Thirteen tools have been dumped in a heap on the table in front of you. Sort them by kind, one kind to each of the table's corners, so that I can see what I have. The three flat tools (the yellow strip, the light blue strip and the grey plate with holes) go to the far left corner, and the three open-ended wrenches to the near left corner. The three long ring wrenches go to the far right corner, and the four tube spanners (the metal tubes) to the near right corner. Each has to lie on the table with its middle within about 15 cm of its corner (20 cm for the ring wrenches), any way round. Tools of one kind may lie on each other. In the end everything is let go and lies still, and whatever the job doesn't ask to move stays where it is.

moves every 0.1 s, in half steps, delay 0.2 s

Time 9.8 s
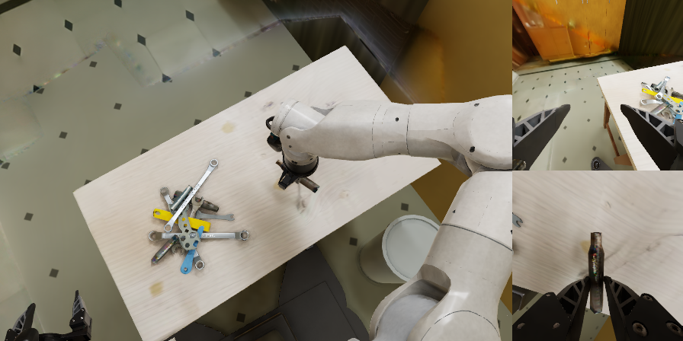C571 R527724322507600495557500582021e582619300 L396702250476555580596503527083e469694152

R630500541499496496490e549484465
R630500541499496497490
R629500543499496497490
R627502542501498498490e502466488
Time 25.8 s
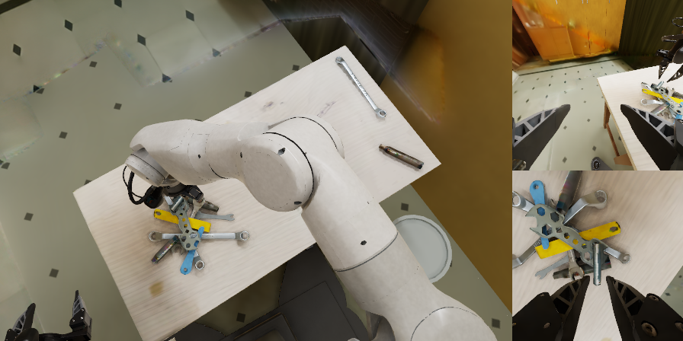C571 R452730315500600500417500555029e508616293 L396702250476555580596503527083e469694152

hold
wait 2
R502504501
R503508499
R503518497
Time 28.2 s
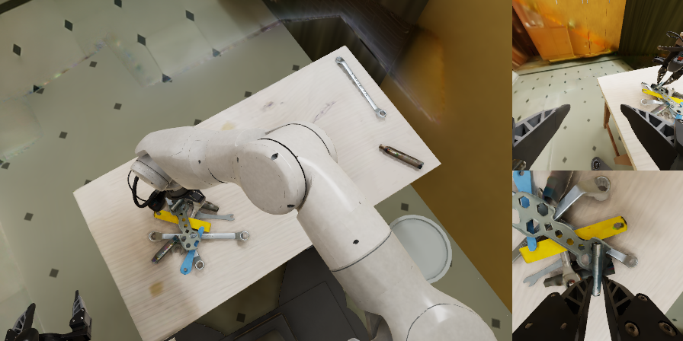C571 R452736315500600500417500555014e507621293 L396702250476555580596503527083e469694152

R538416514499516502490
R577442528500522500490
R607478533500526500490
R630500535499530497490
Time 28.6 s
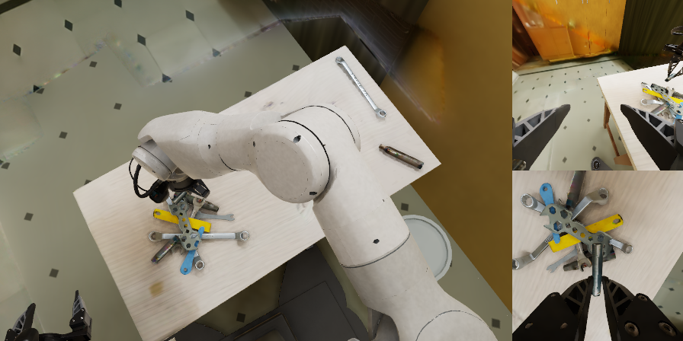C571 R458723317499600499421500561014e514610295 L396702250476555580596503527083e469694152

R629502532499532497490
R626502533499534497490
R628504534499534497490
R626504535501536498490
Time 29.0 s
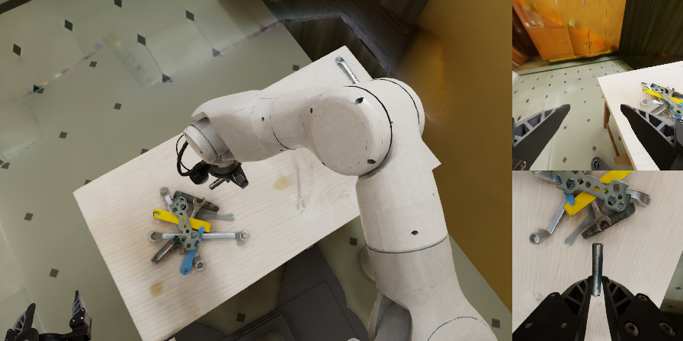C571 R483723324500600499436501577014e531603300 L396702250476555580596503527083e469694152

R626504535501536498490
R626504535501536498490
R627504536501538498490e572492496
R626504535501538498490e567494492
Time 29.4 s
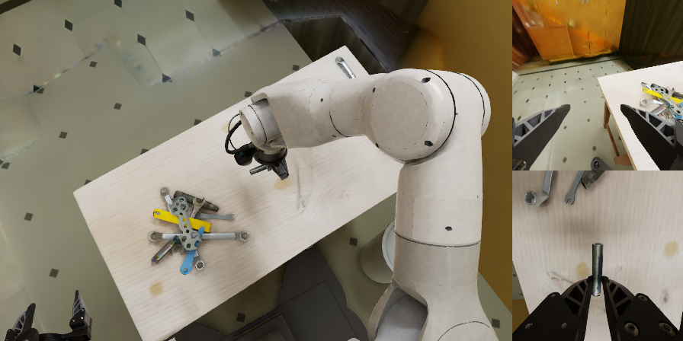C571 R506724330502600499454502589014e546601302 L396702250476555580596503527083e469694152

R627502538501538498490
R627504538501538498490
R626502540501538498490
R626504540501538498490
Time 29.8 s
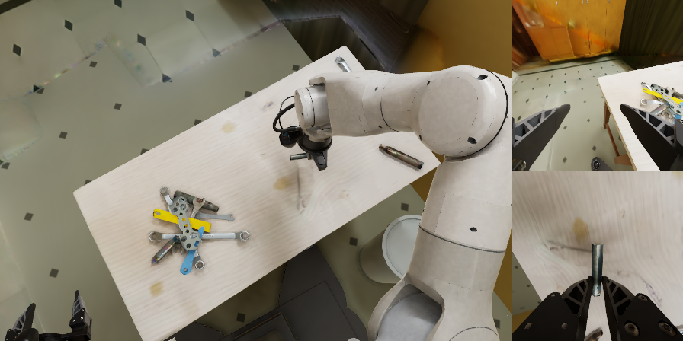C571 R535725338503600498483502599014e563600301 L396702250476555580596503527083e469694152

R625504541503538499490
R626504540503536499490
R628502540503536499490
R628502540503534497490
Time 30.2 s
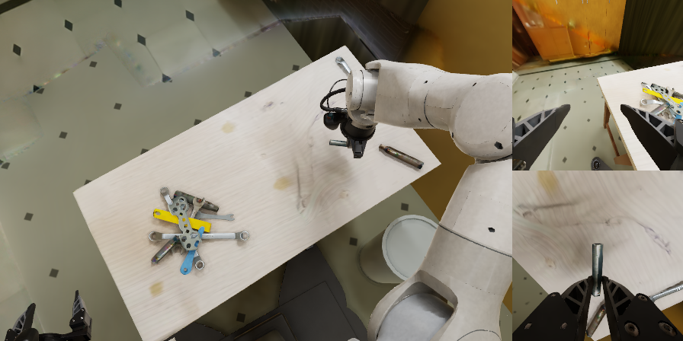C571 R561727345504600497510502600014e574604299 L396702250476555580596503527083e469694152

R628504540503532497490e521534501
R625520537501532498490e514550509
R626530535501530496490
R587546523501522496490
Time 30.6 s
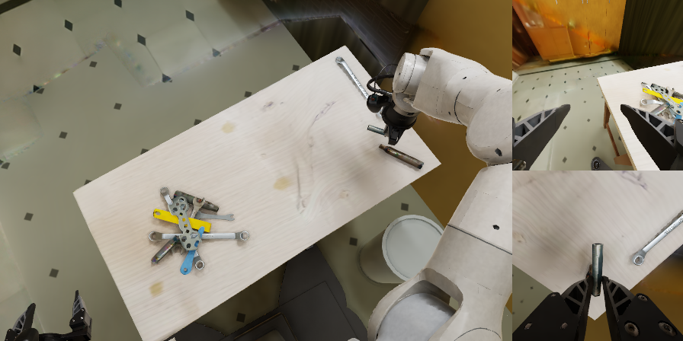C571 R585728353504600497533501594014e581610298 L396702250476555580596503527083e469694152

R550554514501516496490
R520550503500510500490
R511538500
R503526499
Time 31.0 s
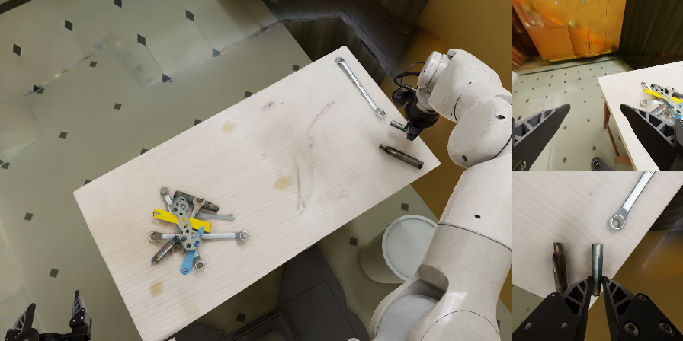C571 R600737357505600498546500589014e581622301 L396702250476555580596503527083e469694152

R500518500
R499508504
R499502504
hold
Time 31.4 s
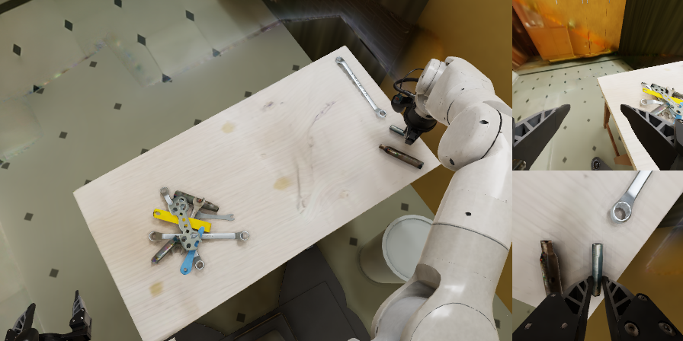C571 R601742357505600497547500588014e580627302 L396702250476555580596503527083e469694152

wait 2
L501498504e499500502
L505494515504502499500e496502505
L509484529509504499500e492504510
L514478543514506497500e488508515
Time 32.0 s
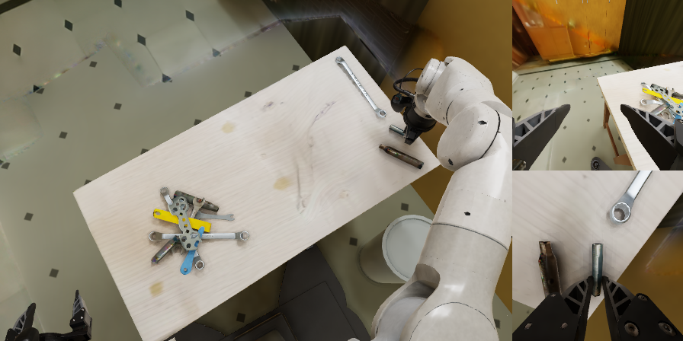C571 R601742357505600497547500588014e580628302 L396702250476555580596503527083e469694152

L521468559518508496500e484510520
L527462572521510495500e480512525
L533452580524512494500e476512532
L539444586527512491500e474512535
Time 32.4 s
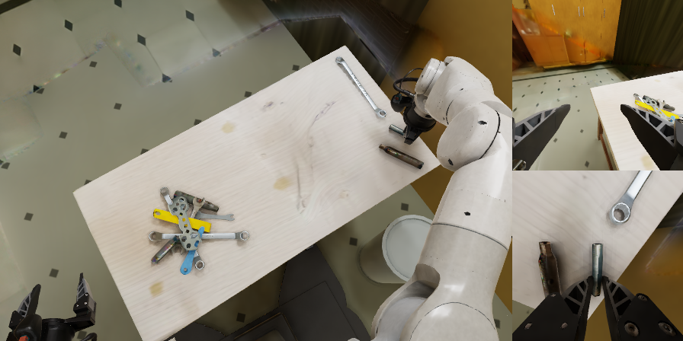C571 R601742357505600497547500588014e580628302 L400697260481546587597497522083e466696156

L546436591529514489500e473512539
L554430592530516488500e470512542
L560424592531516486500e466510545
L566420592529518485500e463508548
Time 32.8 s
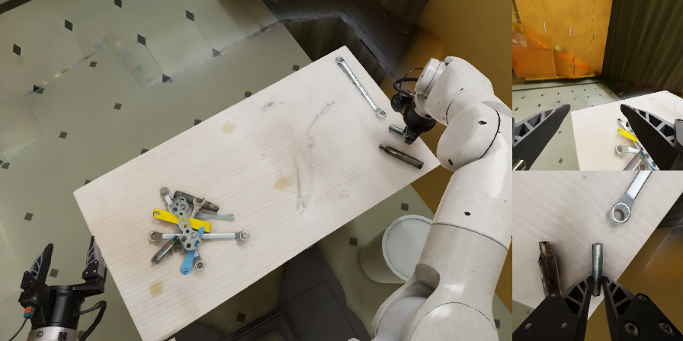C571 R601742357505600497547500588014e580628302 L409684278493528596598486512083e461698163

L574418589528520482500e459506553
L582416585526520480500e458502557
L590420580520522480500e457498559
L596424575516524478500e456494563
